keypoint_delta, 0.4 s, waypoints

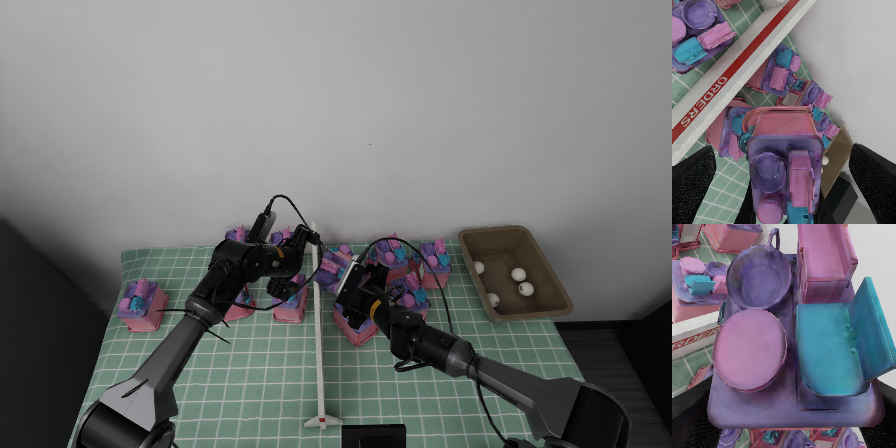R 37 678 415, -35 52 78, 45 -64 63, 75. L -70 617 427, 37 78 51, 46 -63 63, 99. Camera 919, 0 75 66, 100 1 0

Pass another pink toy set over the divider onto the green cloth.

R613524455495483507521540482 L443495524484522500453505495
